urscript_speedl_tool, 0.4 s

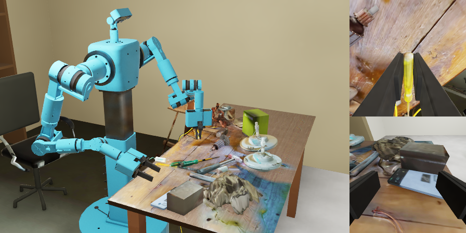R -92 768 1379, 89 33 -31, -34 3 -94, 72. L 132 793 1844, 0 100 0, -98 0 -19, 11. Camera 864, 0 34 94, 100 0 0

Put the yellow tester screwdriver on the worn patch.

speedl(in_tool([0.000, 0.000, 0.000, 0.00, 0.00, 0.00]), a=5) # right
rq_move(0) # right
speedl(in_tool([-0.183, 0.007, 0.069, 0.01, 0.01, -0.26]), a=5) # left
rq_move(255) # left
